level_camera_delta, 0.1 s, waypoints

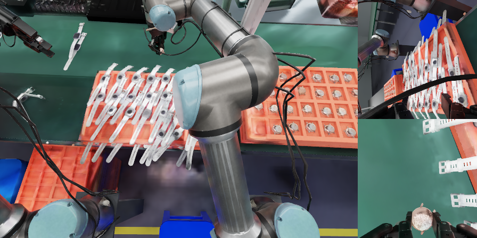R -93 686 650, 0 100 -1, -43 0 -90, 34. L -455 497 470, 78 50 -38, -45 87 22, 53. Camera 755, 0 92 39, 100 0 0

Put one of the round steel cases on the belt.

R498516513500501500467 L499501500499499499499
